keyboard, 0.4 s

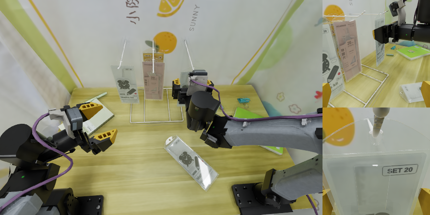R 123 394 386, 3 3 100, 100 -5 -3, 84. L -152 388 217, 81 0 59, 59 0 -81, 92. Camera 620, 3 83 56, 100 -3 0

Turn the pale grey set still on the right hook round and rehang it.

R> a1 r1 w11 e1 x18
